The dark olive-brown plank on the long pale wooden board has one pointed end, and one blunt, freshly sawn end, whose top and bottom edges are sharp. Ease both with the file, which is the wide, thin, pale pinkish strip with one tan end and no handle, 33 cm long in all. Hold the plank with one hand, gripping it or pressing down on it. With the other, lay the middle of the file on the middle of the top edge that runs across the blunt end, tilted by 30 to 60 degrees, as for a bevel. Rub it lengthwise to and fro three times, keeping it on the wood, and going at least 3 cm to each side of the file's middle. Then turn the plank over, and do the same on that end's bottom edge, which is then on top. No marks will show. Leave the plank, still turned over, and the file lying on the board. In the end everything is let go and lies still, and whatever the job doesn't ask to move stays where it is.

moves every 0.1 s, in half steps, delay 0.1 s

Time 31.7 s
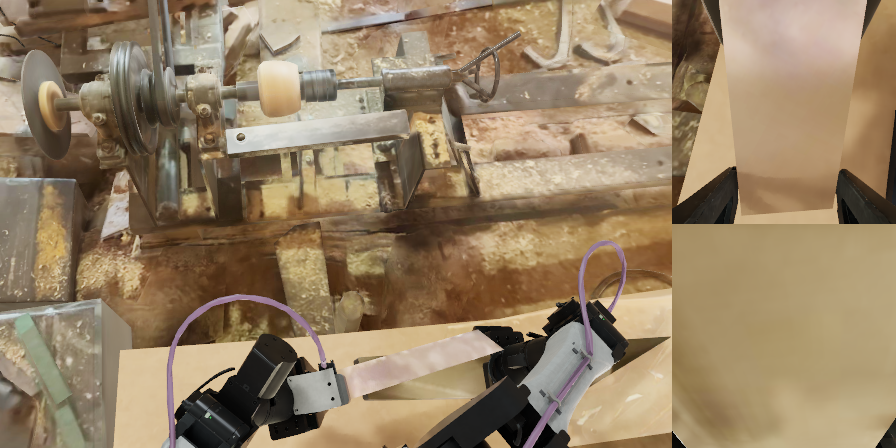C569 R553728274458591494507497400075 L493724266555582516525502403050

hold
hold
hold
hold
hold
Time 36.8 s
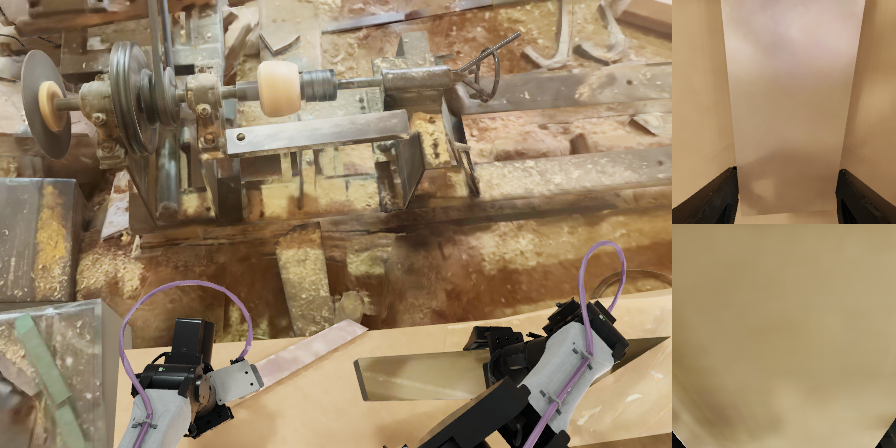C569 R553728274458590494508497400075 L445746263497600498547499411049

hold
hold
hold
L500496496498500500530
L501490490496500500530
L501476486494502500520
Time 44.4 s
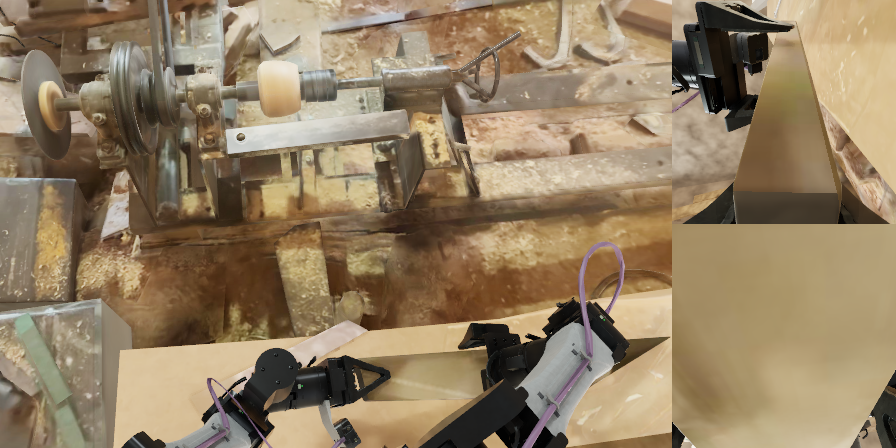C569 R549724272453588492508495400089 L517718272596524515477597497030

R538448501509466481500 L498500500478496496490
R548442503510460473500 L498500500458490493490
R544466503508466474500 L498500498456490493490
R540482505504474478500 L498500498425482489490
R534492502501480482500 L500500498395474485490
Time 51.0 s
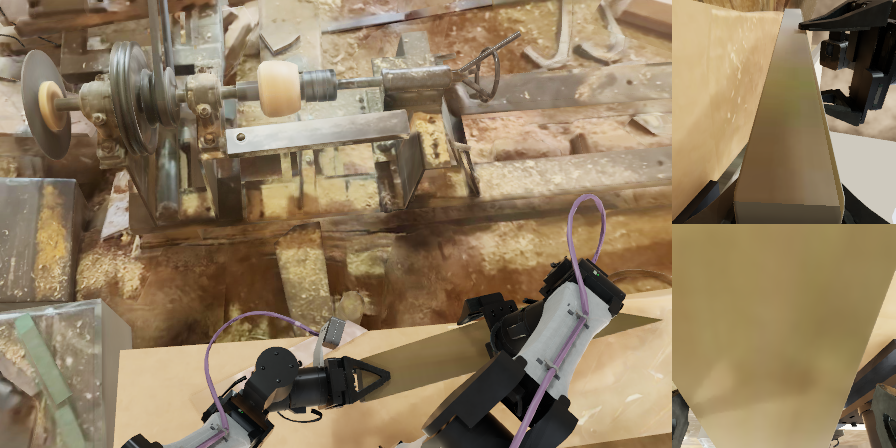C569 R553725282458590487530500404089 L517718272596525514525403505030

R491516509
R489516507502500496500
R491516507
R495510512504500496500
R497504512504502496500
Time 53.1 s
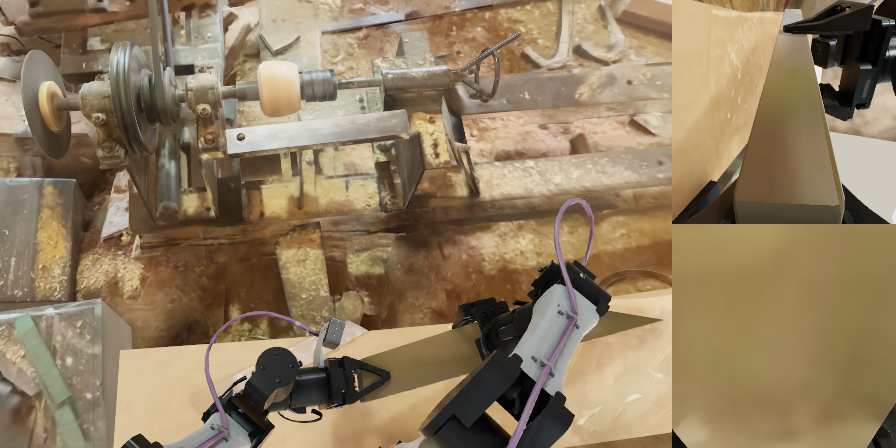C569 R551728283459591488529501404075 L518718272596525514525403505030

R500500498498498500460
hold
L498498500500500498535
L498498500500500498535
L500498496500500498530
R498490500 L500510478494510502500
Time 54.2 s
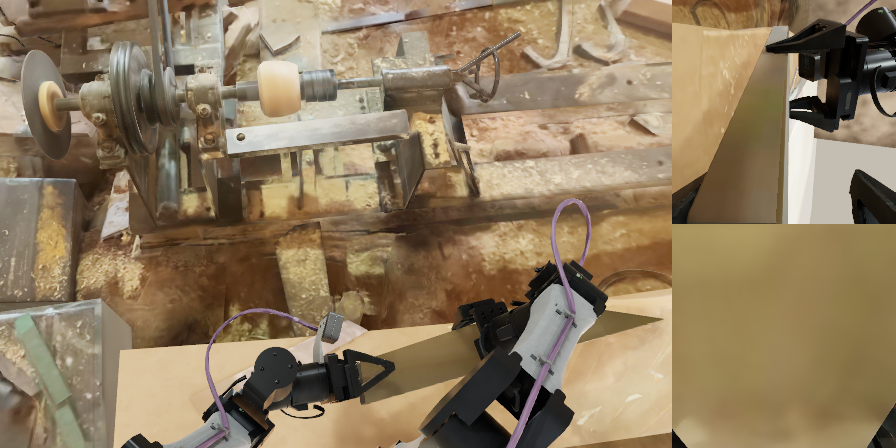C569 R551729283461591487530499405075 L518716274596523517523403502064

R498490500 L484520477490508505500
R498494500 L474516474489508507500
R498496502 L454512471490508505500
L444502470492510505500
L435500477498506504500
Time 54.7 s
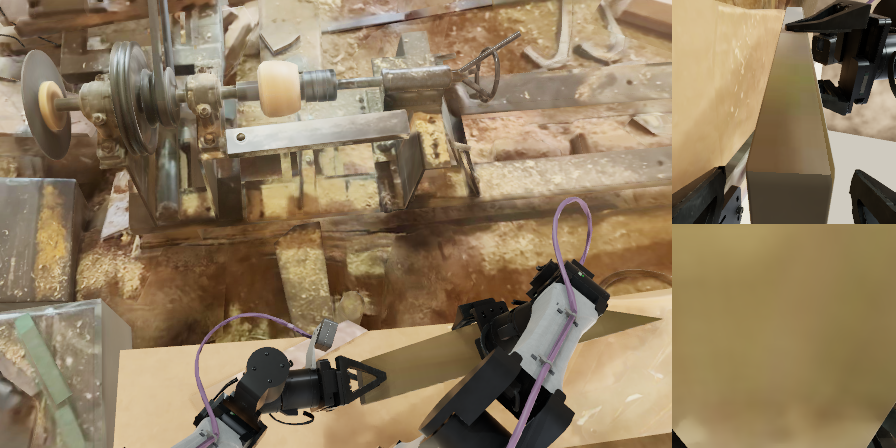C569 R551729283460591487531499405075 L512717271596525513524403506064

L435498481500502506500
L450514498509496513500
L465528514515492521500
L472548526520492533500
L467554538525488540500
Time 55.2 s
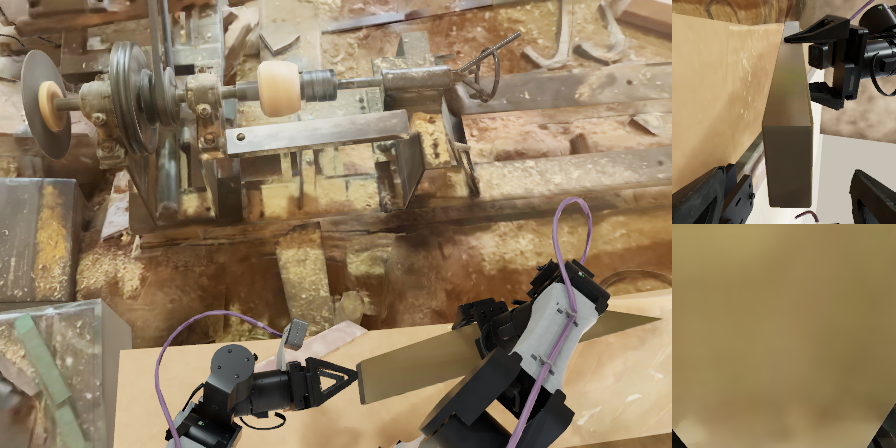C569 R551728283460591487531499405075 L503717272594529518530405500064

L463546547533488544500
L458544549537490549500
R500498498 L453544545534494553500
R500498494 L449542541532498554500
R501498488500496500490 L446542532528502556500
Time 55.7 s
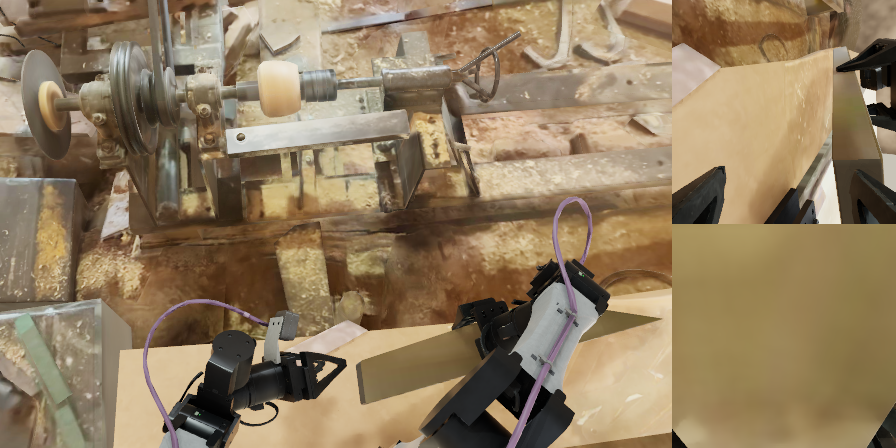C569 R551728283460591487531499405075 L496724279583547530553417485064

R501496484 L442542524526504558500
R502496478500494500490 L439542516524508558500
R504496474500492500490 L437540512520512560500
R504496472500490500490 L435532507518516559500
R502496470498490500490 L434528503518518559500
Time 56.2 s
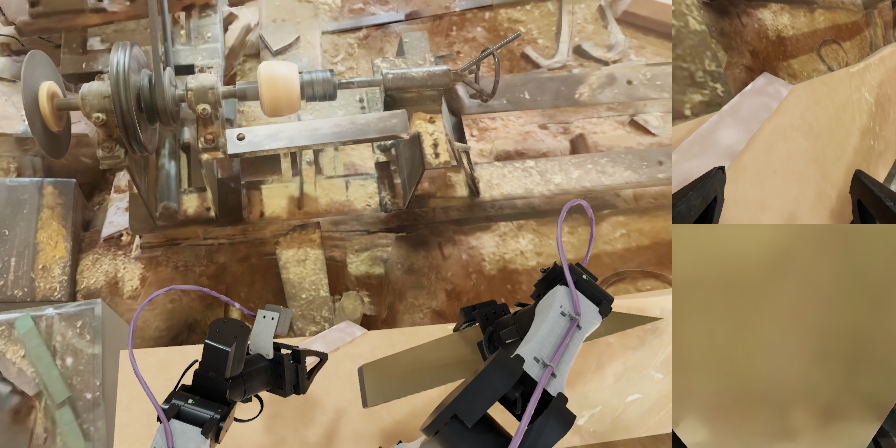C569 R552728281459590487532501405075 L487730283567566535575440472064

R502496470498490498490 L430528495514520559500
R500498470498490498490 L429528487510524559500
R500498474496492498490 L429520483506526557500
R498500476496492498490 L429514481504530556500
R498502478496492498490 L430510475502532554500
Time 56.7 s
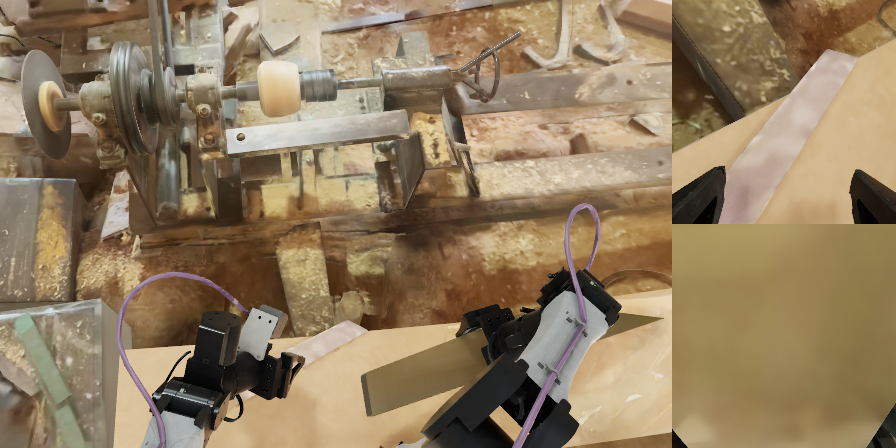C569 R552727280458590487533502406075 L476734282548582533585467458064

R497502480496494496490 L428508469498534554500
R497502480496494496490 L428506463494536554500
R497502482496494496490 L429502459492538552500
R497500484496494498490 L429498455490540549500
R501500490 L429494453487540547500
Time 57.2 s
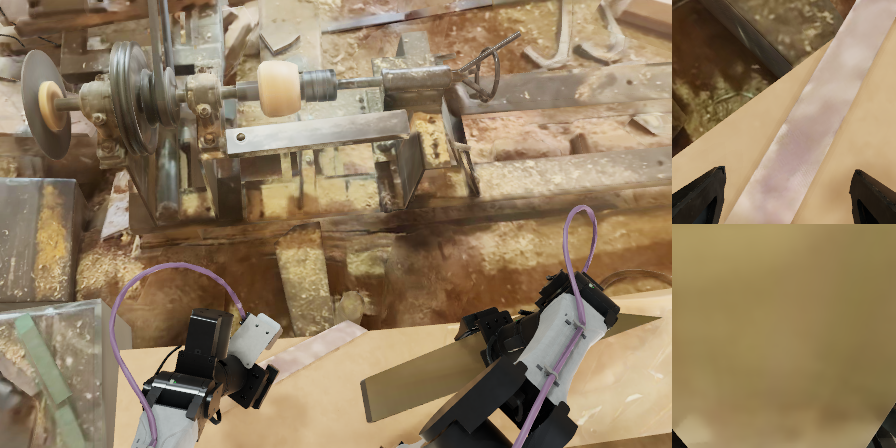C569 R552727278459590485536501407075 L465735278529593524581490442064

R502500494 L431490449485542545500
R502500496 L434486445483544543500
L434482443479546543500
L434478441477546540500
L437482449479546537500
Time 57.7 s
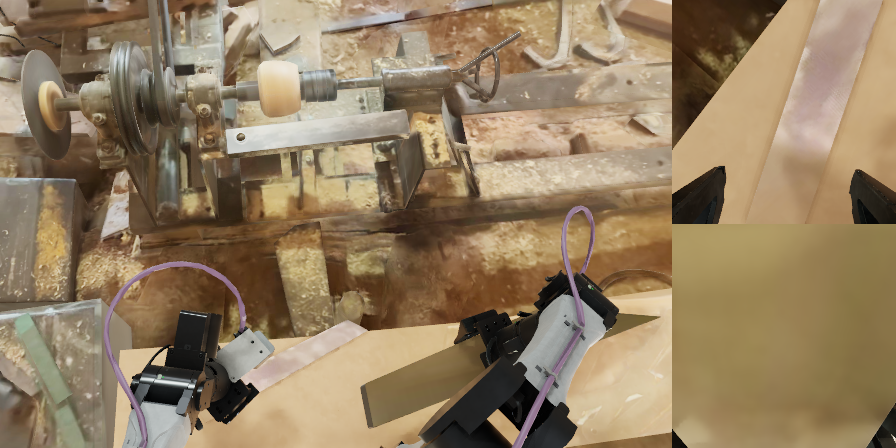C569 R552728277460590484537500407075 L455733272512598513565503424064

L439488454480544535500
L451508460484536529500
L460518471486528521500
L468526476489520517500
L476526476489514513500
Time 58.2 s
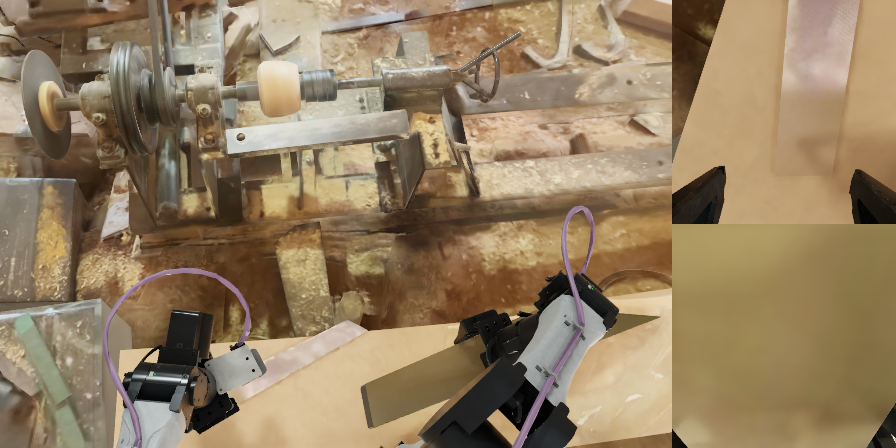C569 R552728277460590484537500407075 L448734268500600507549506413064

L484524477489508509500
L487520479490504505500
L490520475490502505500
L492520473488500505500
L492520471488500503500
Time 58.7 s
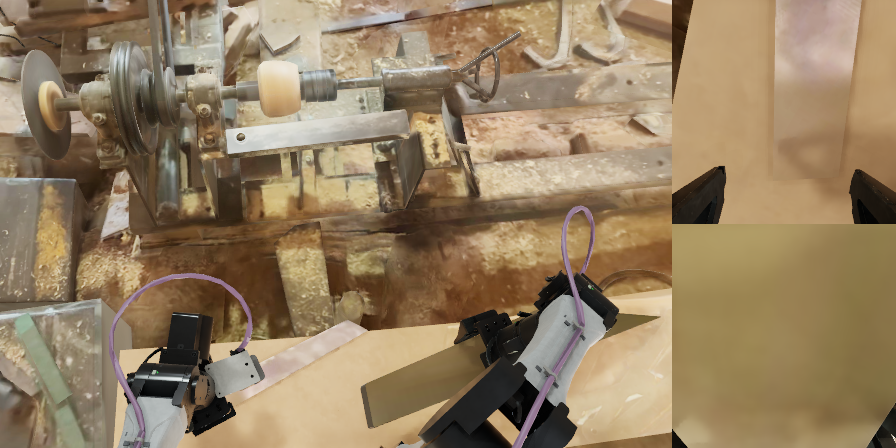C569 R552727277460590484537500407075 L447738267498600505546505411064

L494520472488498503500
L494514474490498503500
L494508477490498503500
L493504479492498503500
L494504477490498503500
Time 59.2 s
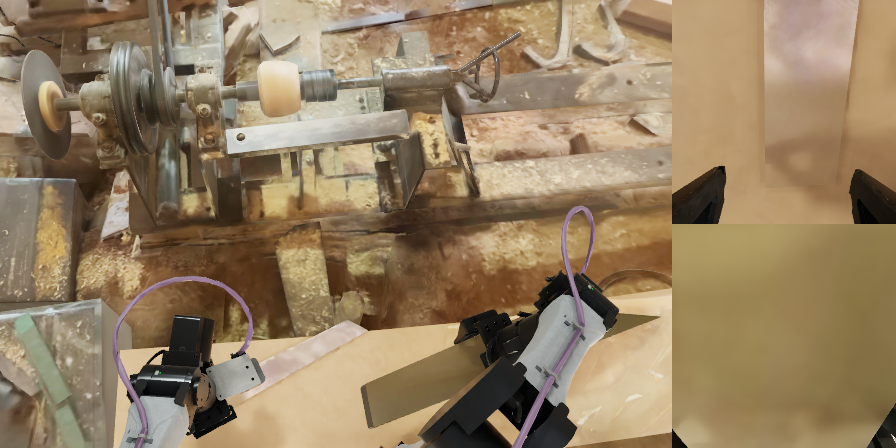C569 R552727277460590484537500407075 L446740266498600504546504411064

L494504477492500503500
L494504477490500503500
L494504477492500503500
L495502482492498503500
L495500486494498502500
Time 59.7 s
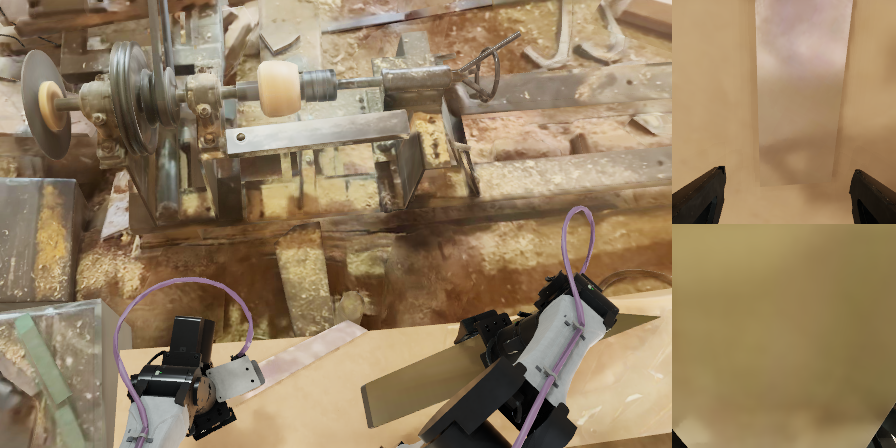C569 R552727277460590484537500407075 L446741265498600501546502411064

L496500494
hold
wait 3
L500504502
L500510500
L500514500
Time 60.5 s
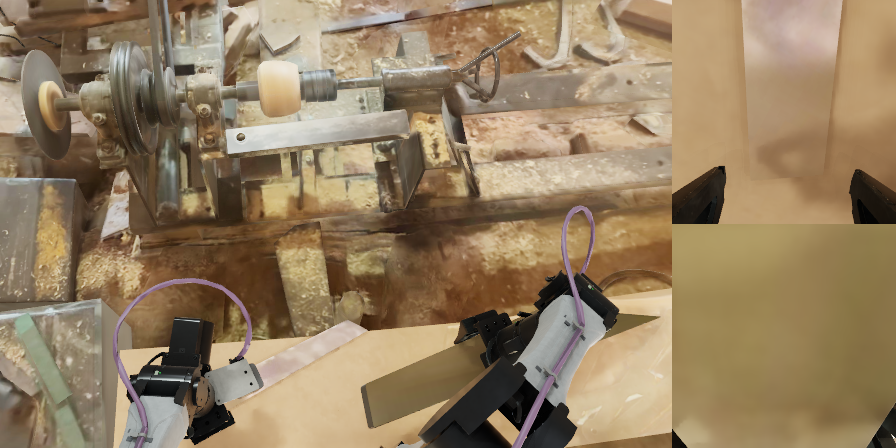C569 R552727277460590484537500407075 L446741263497600499547500412064

L500518502
L499514508
L499516510
L499516510
L499516510
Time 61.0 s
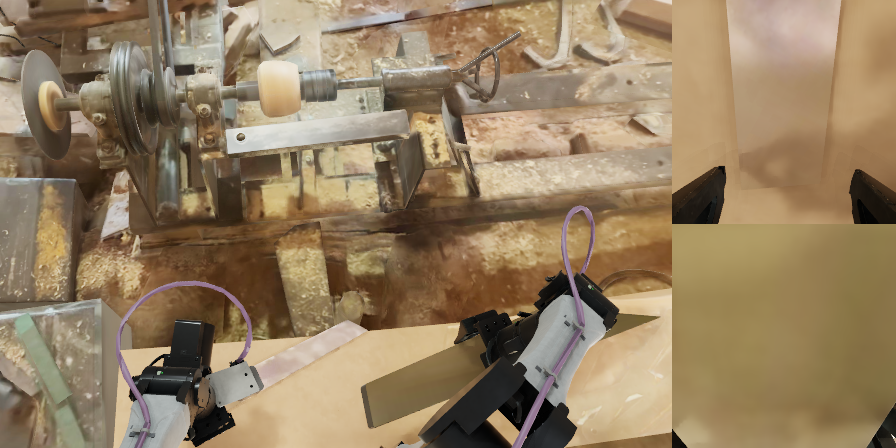C569 R552727277460590484537500407075 L445744262497600498547499412064

L499516510
L501516512506502500500
L501518510
L501516510
L501516512
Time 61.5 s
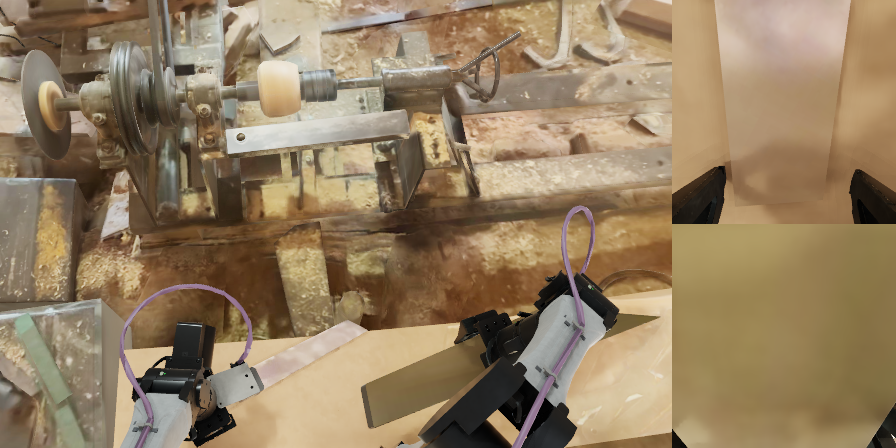C569 R552727277460590484537500407075 L445747262497600498548499412064

L501516512
L500500500500500500500
L500500500
L500498502
L500498502
L502496500
L502494500
L502494500
L502494506504502500460
L501496512506502500460
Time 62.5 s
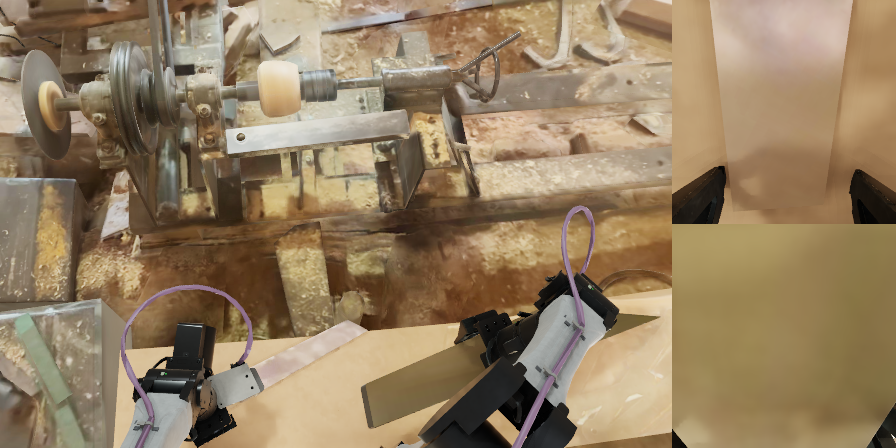C569 R552727277460590484537500407075 L445747262497600497548499412049

L503496512506502498460
L503496512506502498460
L503496512506502498460
L503496512506502498490
L503496512506502498490
L503496512506502498490
L503496512506502498490
L503496512
L503498510
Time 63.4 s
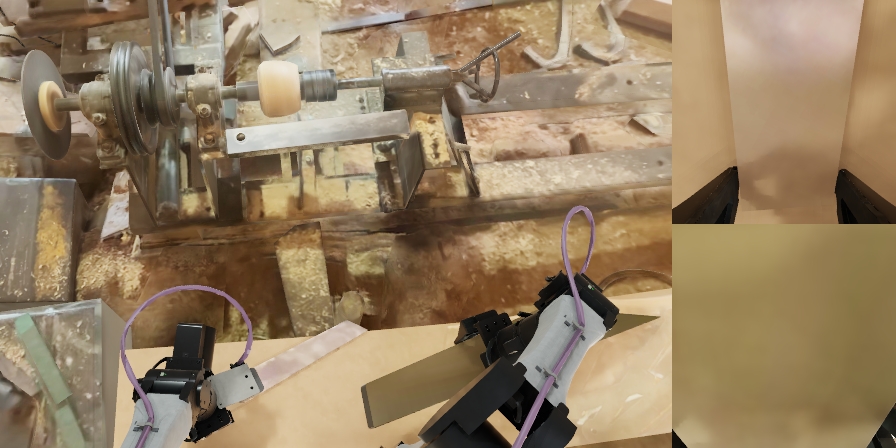C569 R552727277460590484537500407075 L445747262496600498548500412049

L503498508
L504498506
L504498504
L504500502
hold
L505484488494500498490
L508470474488500495490
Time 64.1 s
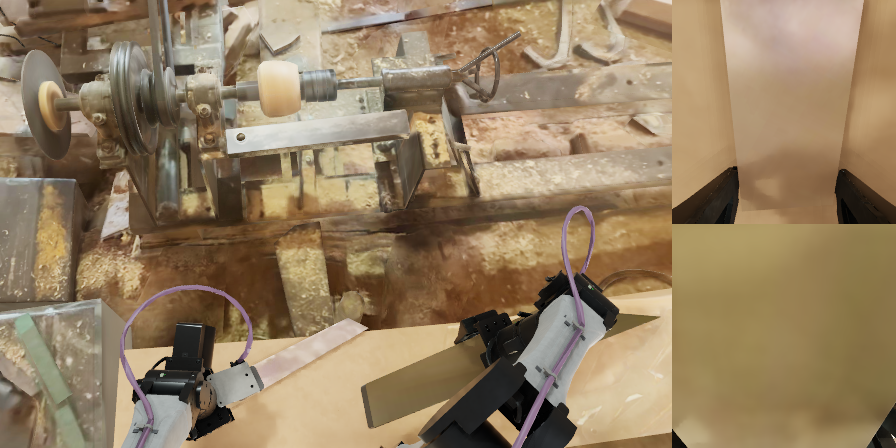C569 R552727277460590484537500407075 L445747263496600500547502412049

L526446478491506483490
L543430487496510472490
L559426494503516460490
L569430495505518452490
L575432489506520448490
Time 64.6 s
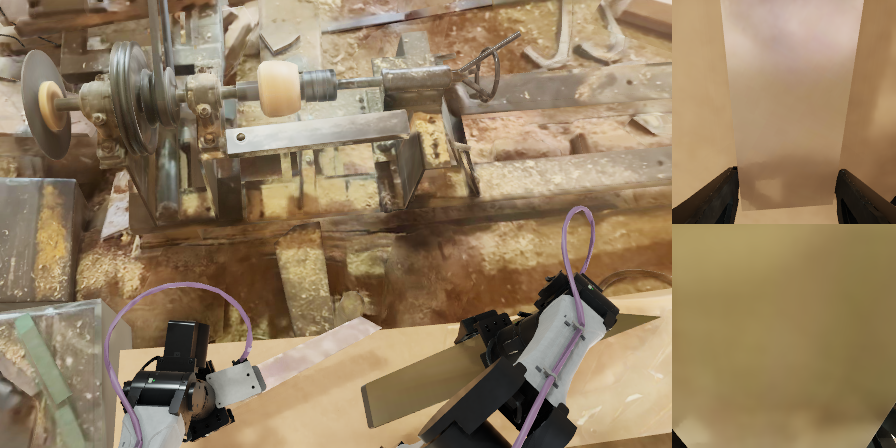C569 R552727277460590484537500407075 L451735264510599504541499409049

L577432489506520446490
L579430484508522444490
L582430478508522440490
L577438463508518442490
L573444453508512444490
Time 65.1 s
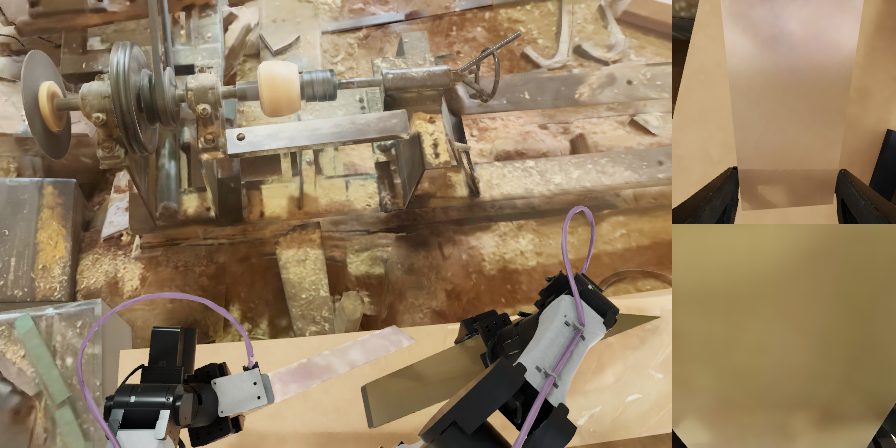C569 R552727277460590484537500407075 L462724261538592508530496405049

L573460459511504455490
L574478467509498461490
L581506482502496470490
L580516504500492476490
L565514519499488482490
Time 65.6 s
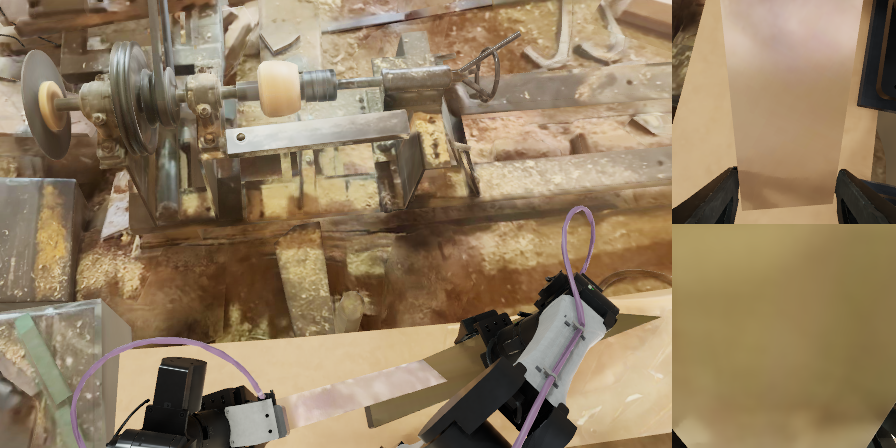C569 R552727277460590484537500407075 L475722254555583513522500402049

L550510526503488488490
L540510525505490492490
L531508520504494494490
L525514518502496494490
L523514520502496496490
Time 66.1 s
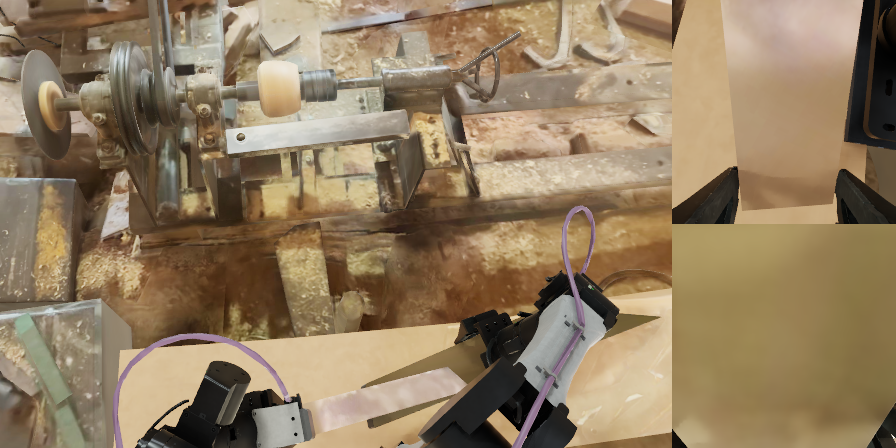C569 R552727277460590484537500407075 L482725254558581512522498402049

L521516516504498496490
L519512513504498496490
L515508513504498496490
L513508511
L512510507502500498490
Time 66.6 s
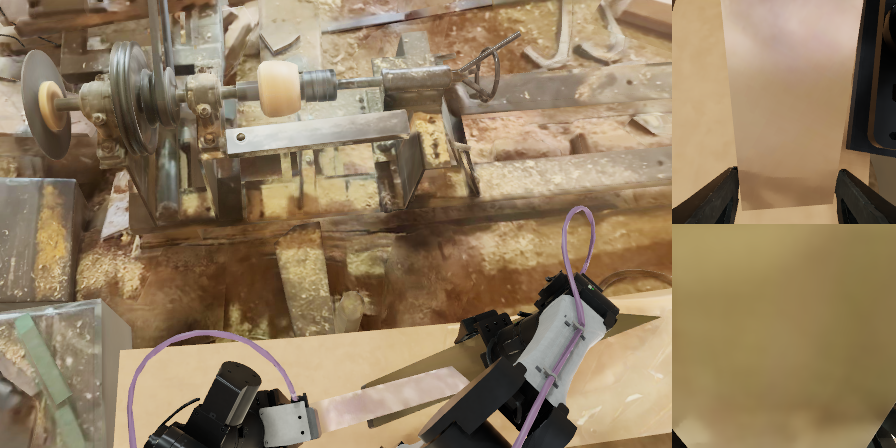C569 R552727277460590484537500407075 L483728254557581510521498402049

L512514503
L510508507
L509504511
L509498515
L509498515
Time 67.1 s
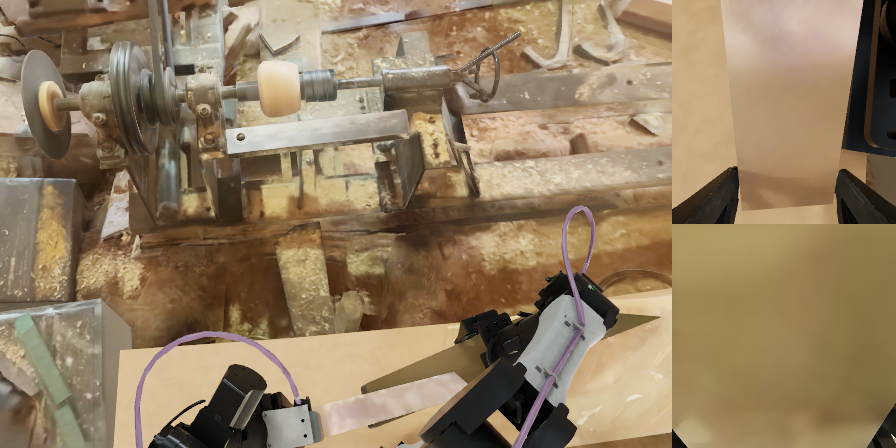C569 R552727277460590484537500407075 L484730253557582509520497402049

L507498513
L507498513
L507498511
L506500506
L504500504
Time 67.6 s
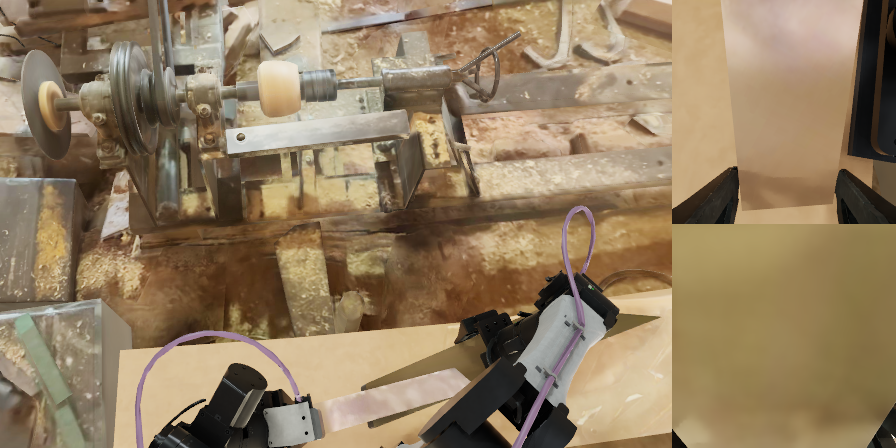C569 R552727277460590484537500407075 L485730255558581511521498402049

hold
hold
hold
hold
L500502500498502500508
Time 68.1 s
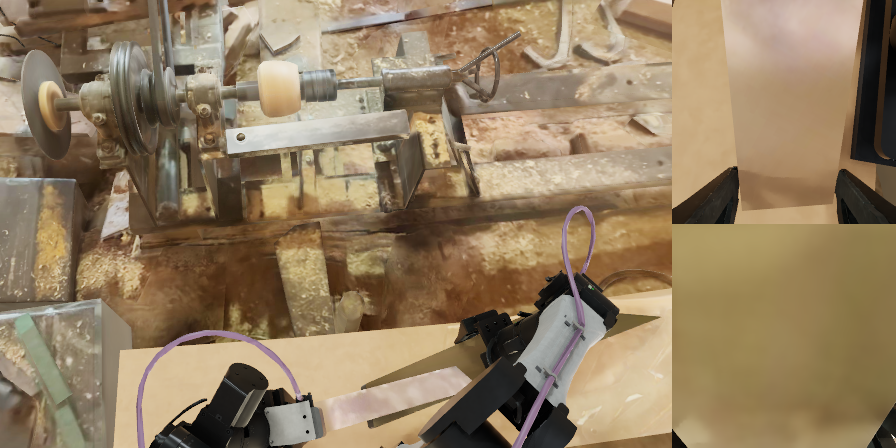C569 R552727277460590484537500407075 L485730255558581511521498402049

L502504500
hold
hold
R496498498 L516488507500496500500
R496498498 L529476516500492500500
